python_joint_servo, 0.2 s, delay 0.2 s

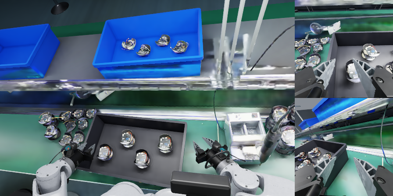R joints -69 -30 8 -135 56 -8 -40, 301 5 131, 73 57 -36, 49 -82 -30, 46. L joints 156 -56 -152 -111 -42 28 -40, 240 513 141, 75 -6 -66, -8 -100 0, 46. Camera 7 0 987, 49 26 -83, 14 -97 -22
right.servo_j([-1.202, -0.516, 0.132, -2.359, 0.984, -0.145, -0.697])
right.gripper.move(0.046)
left.servo_j([2.728, -0.979, -2.661, -1.939, -0.726, 0.495, -0.695])
left.gripper.move(0.046)

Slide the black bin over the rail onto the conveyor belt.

right.servo_j([-1.124, -0.673, 0.103, -2.326, 0.979, -0.010, -0.873])
right.gripper.move(0.045)
left.servo_j([2.735, -0.976, -2.673, -1.879, -0.716, 0.454, -0.739])
left.gripper.move(0.045)
